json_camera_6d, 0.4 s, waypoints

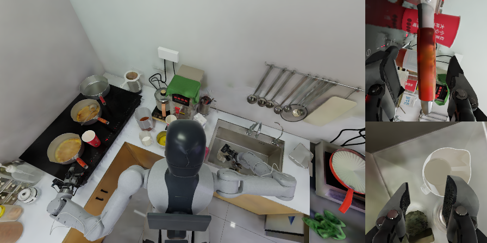R 357 270 1378, -42 1 91, 66 -68 31, 40. L -706 305 1109, -1 -77 64, -18 -63 -76, 51. Camera 1314, 3 -50 -86
{"right": {"position": [0.357, 0.270, 1.378], "rotation": [-0.625, -0.729, -0.279, 0.660, -0.684, 0.311], "gripper": 0.040}, "left": {"position": [-0.706, 0.305, 1.109], "rotation": [-0.984, 0.124, 0.128, -0.178, -0.630, -0.756], "gripper": 0.051}}

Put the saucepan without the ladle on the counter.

{"right": {"position": [0.357, 0.270, 1.378], "rotation": [-0.625, -0.729, -0.279, 0.660, -0.685, 0.310], "gripper": 0.041}, "left": {"position": [-0.706, 0.256, 1.150], "rotation": [-0.978, 0.138, 0.155, -0.207, -0.622, -0.755], "gripper": 0.050}}
